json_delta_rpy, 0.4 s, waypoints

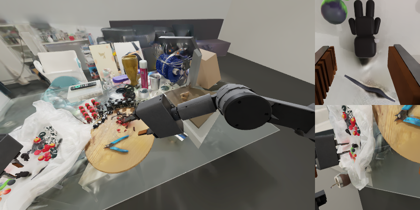R 521 78 225, 10 84 -53, -7 -53 -85, 68. L 433 552 57, -3 14 -99, 99 14 -1, 32. Base. Camera 297 0 529, 74 0 -67, 0 -100 0

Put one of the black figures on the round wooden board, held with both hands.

{"right": {"position": {"x": 0.0, "y": -0.1, "z": 0.2}}, "left": {"position": {"x": 0.3, "y": -0.8, "z": -38.1}, "rotation": {"roll": 0.0, "pitch": 0.0, "yaw": -0.1}, "grip": 0.45}, "base": {"forward": -0.1, "left": 0.0, "turn_left": 0.0}}
